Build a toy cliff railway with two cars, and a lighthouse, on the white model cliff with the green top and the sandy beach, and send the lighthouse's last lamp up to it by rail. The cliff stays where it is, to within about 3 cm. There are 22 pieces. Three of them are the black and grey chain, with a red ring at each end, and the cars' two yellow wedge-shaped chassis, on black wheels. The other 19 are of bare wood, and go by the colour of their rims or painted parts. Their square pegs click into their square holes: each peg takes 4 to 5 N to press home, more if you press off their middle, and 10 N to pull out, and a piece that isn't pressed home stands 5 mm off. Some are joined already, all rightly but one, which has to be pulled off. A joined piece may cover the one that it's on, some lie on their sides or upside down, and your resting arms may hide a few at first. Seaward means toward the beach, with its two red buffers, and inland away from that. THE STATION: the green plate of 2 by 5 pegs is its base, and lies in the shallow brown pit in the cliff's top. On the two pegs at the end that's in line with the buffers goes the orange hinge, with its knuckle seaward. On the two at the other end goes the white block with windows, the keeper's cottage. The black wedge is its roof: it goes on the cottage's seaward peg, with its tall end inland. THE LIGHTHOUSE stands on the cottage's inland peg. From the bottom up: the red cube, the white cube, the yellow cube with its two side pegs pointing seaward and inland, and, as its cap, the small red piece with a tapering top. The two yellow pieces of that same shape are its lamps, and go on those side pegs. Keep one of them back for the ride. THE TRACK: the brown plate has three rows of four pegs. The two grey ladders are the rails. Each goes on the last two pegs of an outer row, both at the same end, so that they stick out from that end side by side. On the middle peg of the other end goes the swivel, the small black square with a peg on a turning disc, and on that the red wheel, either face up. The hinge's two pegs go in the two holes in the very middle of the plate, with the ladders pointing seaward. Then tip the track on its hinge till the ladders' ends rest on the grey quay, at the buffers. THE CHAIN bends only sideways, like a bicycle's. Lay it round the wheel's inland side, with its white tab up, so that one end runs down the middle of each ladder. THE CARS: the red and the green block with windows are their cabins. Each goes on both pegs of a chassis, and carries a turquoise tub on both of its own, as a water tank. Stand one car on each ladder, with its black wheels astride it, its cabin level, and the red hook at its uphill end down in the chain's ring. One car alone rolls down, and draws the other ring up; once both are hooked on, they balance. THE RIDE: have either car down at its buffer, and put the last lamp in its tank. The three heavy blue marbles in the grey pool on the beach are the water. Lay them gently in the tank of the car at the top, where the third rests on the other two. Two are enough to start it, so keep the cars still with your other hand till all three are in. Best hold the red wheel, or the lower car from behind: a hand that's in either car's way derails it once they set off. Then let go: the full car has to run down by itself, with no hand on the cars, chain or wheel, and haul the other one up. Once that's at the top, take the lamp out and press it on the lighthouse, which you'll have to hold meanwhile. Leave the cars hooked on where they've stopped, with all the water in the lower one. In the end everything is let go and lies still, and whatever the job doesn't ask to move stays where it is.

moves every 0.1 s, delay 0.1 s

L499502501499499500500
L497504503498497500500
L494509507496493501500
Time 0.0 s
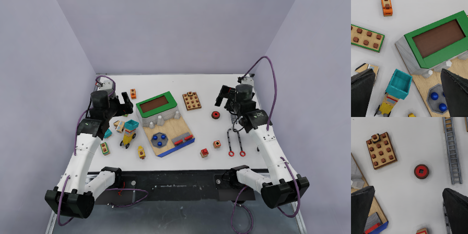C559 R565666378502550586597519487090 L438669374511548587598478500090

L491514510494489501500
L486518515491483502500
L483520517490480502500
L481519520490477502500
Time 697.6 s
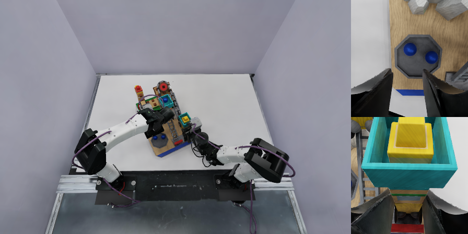C559 R516710364456521587589499545031 L472707355477587544588499548042

L502512496498499503500
L502512495498499503500
L503513495498499503500
L502513494498500503500
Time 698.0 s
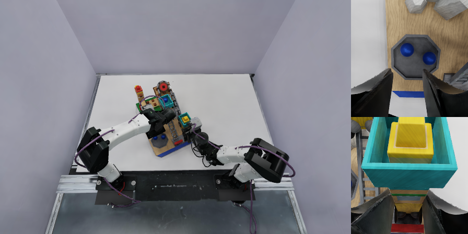C559 R516710364456521587589499545031 L473709355477587543587499549042

L501511495498500503500
L499509495498500503500
L498508494498500503500
L497507494498500503500
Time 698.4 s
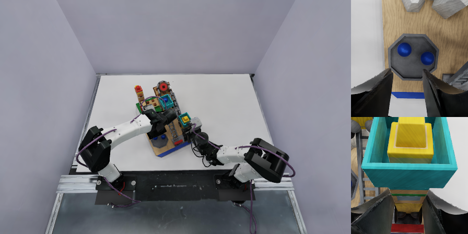C559 R516710364456521587589499545031 L474710356477587543587498549042

L497507494498500503500
L497507494498500503500
L497507494498500503500
L497507493498500503500
L496507493498500503500
L496507493497500503500
L497506493498500503500
L497506494498500503500
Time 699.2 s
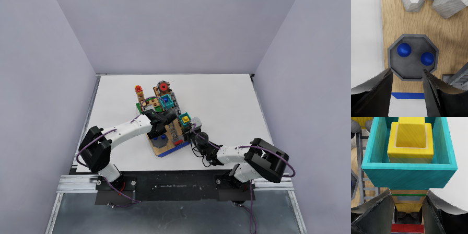C559 R516710364456521587589499545031 L474711356477587544587498549042

L497506494498500503500
L497506494498500503500
L497506494498500503500
L497506494498500503500
L497505494498500503500
L497505495498500503500
L496503496498500503500
L496502497498500503500
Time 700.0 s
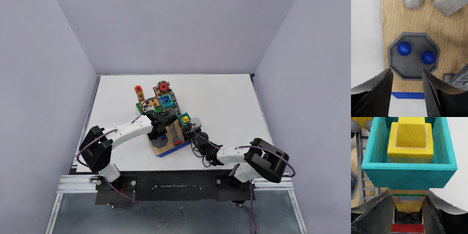C559 R516710364456521587589499545031 L475712355477587543587499549042

L496501497
L496501497
L496500497
L496500498
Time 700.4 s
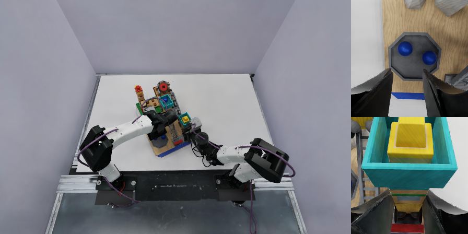C559 R516710364456521587589499545031 L475712355476587542587500549042

L496500498
L496502498
L496504499
L496509500
L496515502
L496520504
L497522506
L498521507
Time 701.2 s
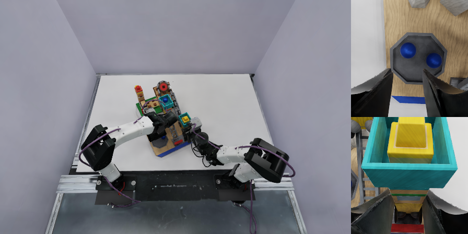C559 R516710364456521587589499545031 L474717354475588541587502549042

L499518508
L499512508
L499510507
L499509506
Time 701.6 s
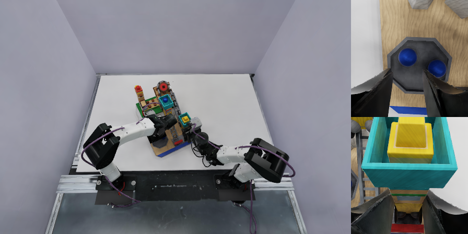C559 R516710364456521587589499545031 L474722355475588541587502549042

L497510505
L497508504
L497507504
L497507505
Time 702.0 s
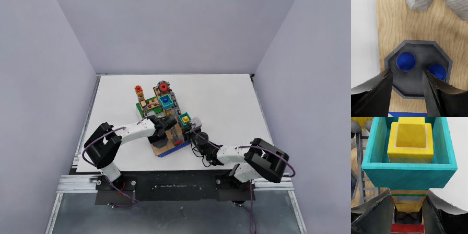C559 R516710364456521587589499545031 L474725355475587542587501549042

L497507504
L496507503
L497506503
L497504503
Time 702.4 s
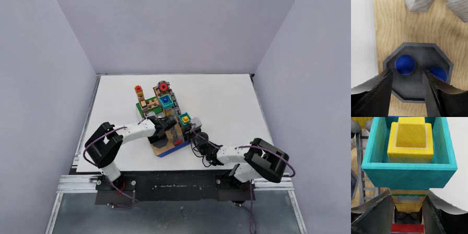C559 R516710364456521587589499545031 L474726356475587542587501549042

L497502503
L497501502
L496501502
L496501502
